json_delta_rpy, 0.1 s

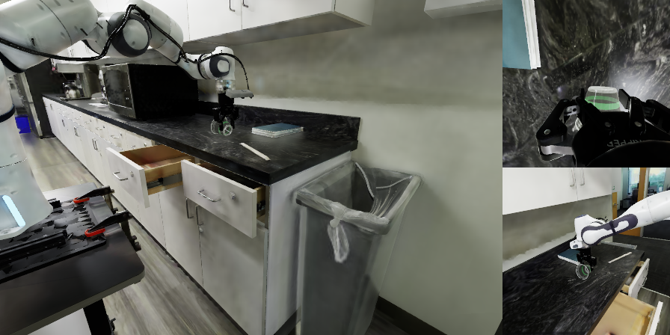R 768 190 35, 0 0 -100, -100 -9 0, 68. Camera 87 -737 248, 63 70 -34, 74 -67 1

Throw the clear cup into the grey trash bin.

{"arm": {"grip": 0.84}}
